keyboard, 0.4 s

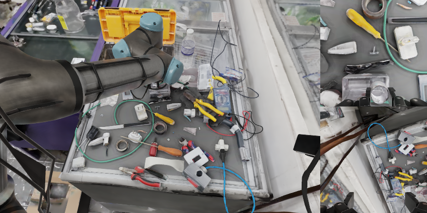R 292 341 126, 18 88 44, -92 -1 39, 88. L -26 700 590, 0 100 0, -99 0 -12, 32. Camera 768, 0 83 56, 100 0 0

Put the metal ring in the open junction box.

L> f11 x32
